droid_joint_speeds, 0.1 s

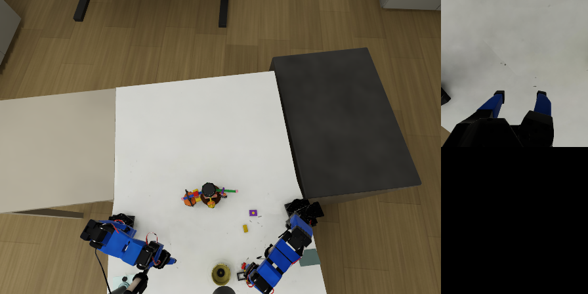R joints -30 28 -22 86 -85, -153 -122 60, 2 -1 -100, -72 -70 0, 22. L joints 21 -15 18 85 -4, -85 148 93, -2 -3 -100, -58 -82 4, 45. Camera -25 -43 894, 33 -1 -94, -8 -100 -1

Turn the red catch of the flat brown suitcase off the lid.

[0.00, 0.00, 0.01, -0.01, 0.00, 0.80, 0.00, 0.00, 0.00, 0.00, 0.00, 0.60]
